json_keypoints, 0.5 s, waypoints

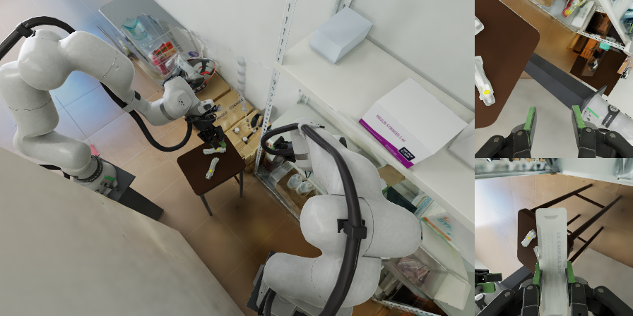R 458 -203 896, 1 63 -77, -18 -76 -62, 31. L 360 25 903, -22 -69 -69, 20 -72 66, 48. Camera -24 -264 1938, 33 17 -93, 46 -89 0
{"right": {"points": [456.0, -279.3, 989.2, 462.3, -184.1, 912.2, 453.0, -222.5, 880.6]}, "left": {"points": [385.6, 108.3, 985.5, 366.4, 0.8, 925.2, 353.0, 49.9, 880.2]}}

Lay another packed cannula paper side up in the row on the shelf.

{"right": {"points": [523.5, -315.8, 945.7, 533.1, -277.2, 832.1, 527.9, -296.2, 827.0]}, "left": {"points": [354.9, 80.4, 951.6, 339.5, 10.1, 849.6, 328.3, 74.5, 829.8]}}
